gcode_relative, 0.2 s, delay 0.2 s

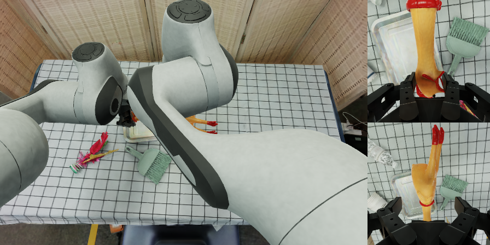R 524 6 303, 1 7 -100, -100 10 0, 85. L 542 169 177, 0 -8 -100, -99 12 -1, 41. Camera 229 -24 869, 40 2 -92, 5 -100 -1

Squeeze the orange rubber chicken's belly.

T1 G91 G1 X15.0 Y20.0 Z1.6 A0.2 B-0.2 C-0.4 S84.9
T2 G91 G1 X13.6 Y18.3 Z3.4 A-0.2 B-0.6 C-0.2 S1.9
